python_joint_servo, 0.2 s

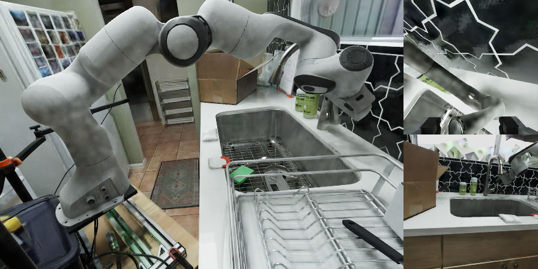R joints -37 60 -2 -60 63 133 -8, 715 -457 401, 72 24 -65, -20 -83 -52, 53. Camera -111 -625 677, 60 67 -44, 70 -71 -12
arm.servo_j([-0.640, 1.055, -0.037, -1.046, 1.098, 2.324, -0.137])
arm.gripper.move(0.053)

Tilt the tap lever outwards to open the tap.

arm.servo_j([-0.645, 1.092, -0.038, -0.995, 1.087, 2.318, -0.124])
